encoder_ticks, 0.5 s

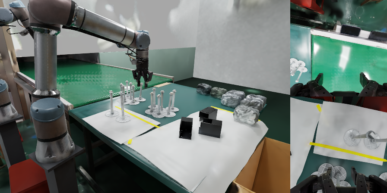R joints 68 -81 100 -108 -90 -22, 546 -383 210, -1 0 -100, 0 100 0, 49. L joints 72 -126 113 -103 -81 -16, 376 364 423, 47 1 -88, 0 100 1, 88. Camera -303 -982 489, 78 53 -32, 56 -83 0
2819,1124,3181,824,1024,1803,49,2870,616,3333,876,1124,1870,88

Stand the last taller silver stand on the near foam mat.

2754,1377,2882,869,1024,1738,48,2870,616,3333,876,1124,1870,88
